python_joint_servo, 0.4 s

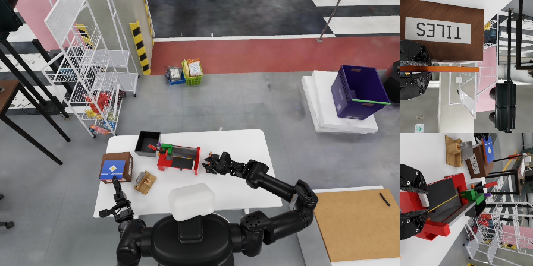R joints -59 -70 78 -121 -65 14 7, 466 -80 206, 47 75 -47, 85 -53 0, 27. L joints 29 15 13 -108 115 -15 -14, 419 483 126, 92 39 0, 0 0 100, 10. Camera -113 -26 1424, 55 -2 -84, -4 -100 0
right.servo_j([-1.023, -1.224, 1.359, -2.103, -1.136, 0.241, 0.127])
right.gripper.move(0.027)
left.servo_j([0.506, 0.264, 0.218, -1.877, 1.999, -0.267, -0.253])
left.gripper.move(0.010)

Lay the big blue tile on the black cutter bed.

right.servo_j([-1.036, -1.208, 1.348, -2.074, -1.225, 0.275, 0.178])
right.gripper.move(0.028)
left.servo_j([0.787, 0.535, 0.401, -1.992, 2.235, 0.093, -0.312])
left.gripper.move(0.000)
